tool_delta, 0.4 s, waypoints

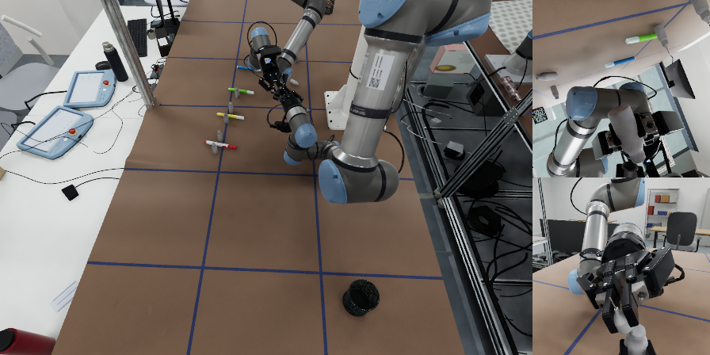R 51 846 1027, 28 36 -89, -95 0 -30, 20. L 68 804 1023, -25 4 97, -89 -39 -21, 15. Camera 1006, 0 82 57, 100 0 0

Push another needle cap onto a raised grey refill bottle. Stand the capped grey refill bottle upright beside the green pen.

R500500500500500500480 L506506499501500505485
